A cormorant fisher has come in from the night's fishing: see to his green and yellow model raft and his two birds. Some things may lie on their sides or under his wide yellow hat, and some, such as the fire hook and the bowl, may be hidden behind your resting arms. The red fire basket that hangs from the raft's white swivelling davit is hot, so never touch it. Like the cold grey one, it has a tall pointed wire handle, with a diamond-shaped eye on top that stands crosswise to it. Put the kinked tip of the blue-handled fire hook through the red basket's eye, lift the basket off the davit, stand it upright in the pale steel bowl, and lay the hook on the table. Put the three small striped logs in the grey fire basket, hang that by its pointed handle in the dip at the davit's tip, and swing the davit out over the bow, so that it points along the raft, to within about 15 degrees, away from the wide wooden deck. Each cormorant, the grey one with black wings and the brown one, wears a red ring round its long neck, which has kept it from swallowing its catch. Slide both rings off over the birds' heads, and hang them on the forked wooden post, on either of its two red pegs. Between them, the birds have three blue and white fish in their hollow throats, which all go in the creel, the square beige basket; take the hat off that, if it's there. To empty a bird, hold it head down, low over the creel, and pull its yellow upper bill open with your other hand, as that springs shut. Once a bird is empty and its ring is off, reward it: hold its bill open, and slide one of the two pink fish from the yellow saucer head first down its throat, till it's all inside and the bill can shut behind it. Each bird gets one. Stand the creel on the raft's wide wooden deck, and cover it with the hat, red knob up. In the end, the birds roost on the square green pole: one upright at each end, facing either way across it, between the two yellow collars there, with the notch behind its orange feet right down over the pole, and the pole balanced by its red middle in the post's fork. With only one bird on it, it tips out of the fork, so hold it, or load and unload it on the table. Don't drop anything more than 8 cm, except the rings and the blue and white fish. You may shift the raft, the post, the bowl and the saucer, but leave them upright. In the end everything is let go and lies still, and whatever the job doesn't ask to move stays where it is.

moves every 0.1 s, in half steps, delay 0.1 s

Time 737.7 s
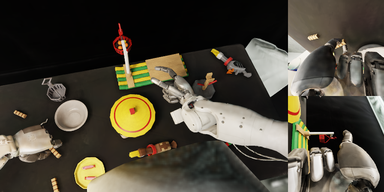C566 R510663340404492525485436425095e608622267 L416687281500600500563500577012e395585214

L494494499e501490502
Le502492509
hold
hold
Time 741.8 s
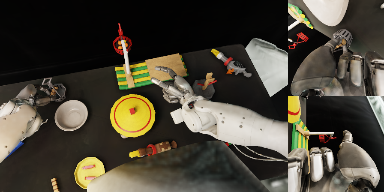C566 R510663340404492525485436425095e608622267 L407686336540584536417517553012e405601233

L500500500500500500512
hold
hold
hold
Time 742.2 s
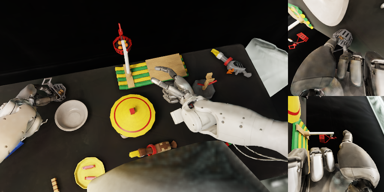C566 R510663340404492525485436425095e608622267 L407686336540584536417517553022e405601233

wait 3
L493494494
L488490489
L486490488
L488492489
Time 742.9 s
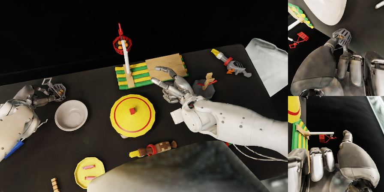C566 R510663340404492525485436425095e608622267 L406685335540584536417517552022e404600231

L488492489
L490492489
L494494492
L493496494
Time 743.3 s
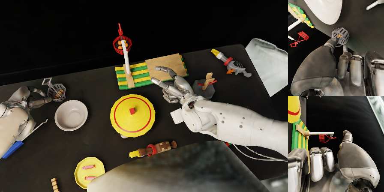C566 R510663340404492525485436425095e608622267 L403683332540584536416517552022e402599229

L494496492
L494496492
L495496495
L495496495
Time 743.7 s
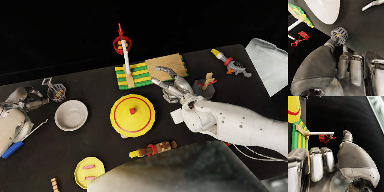C566 R510663340404492525485436425095e608622267 L402682331540584536416517552022e401598227

L495496495
L495496495
L497496495
L497496495
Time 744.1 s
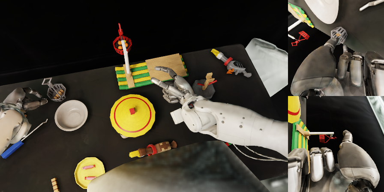C566 R510663340404492525485436425095e608622267 L401681330540584536416517552022e400598226

L495496495
L495496495
L497496495
L497498495
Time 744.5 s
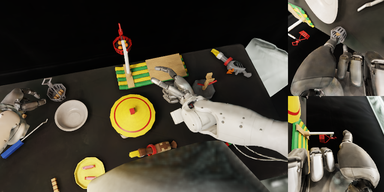C566 R510663340404492525485436425095e608622267 L400680329540584536416517552022e400597225

L495498497
L497498497
hold
hold
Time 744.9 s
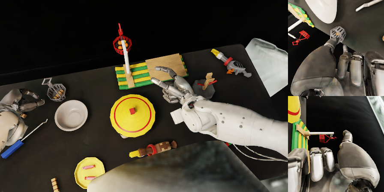C566 R510663340404492525485436425095e608622267 L399680328540584536416517552022e399597224

hold
hold
L500488500500500500532
L500476500500500500532
L498484500500500500515
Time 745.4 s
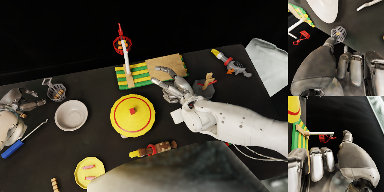C566 R510663340404492525485436425095e608622267 L399678328540584536417517553045e399596224

L498496500
hold
hold
L468516488493496511500e499506498
L396550456480486532500e500518492
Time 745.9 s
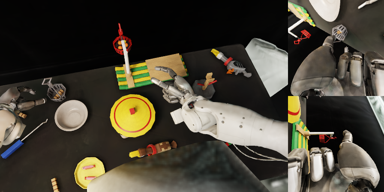C566 R510663340404492525485436425095e608622267 L398678328538585536416516552053e399596223

L345568427472476547500e499526487
L372548435476480537500e500520490
L448518471490492516500e501508496
L493504496
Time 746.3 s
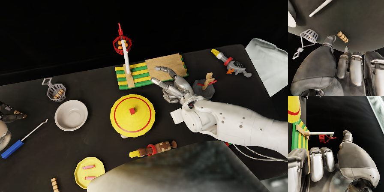C566 R510663340404492525485436425095e608622267 L373688316511597524408500540053e399600221

hold
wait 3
L499514504e504510507
L503542511e517530523
L510548511e519534523
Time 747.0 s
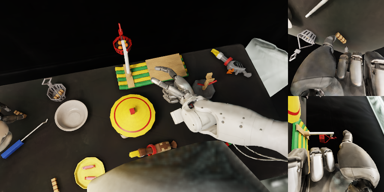C566 R510663340404492525485436425095e608622267 L372691317509597524408499539053e399601222

L507524504e510518511
L501504502
hold
hold
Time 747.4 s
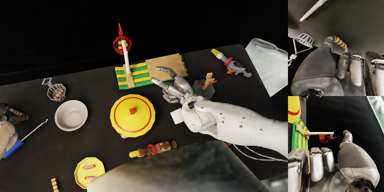C566 R510663340404492525485436425095e608622267 L373695318509597524408499539053e402605225

hold
L502500500500500498460
L502500500500500500460
L500500500498500500460
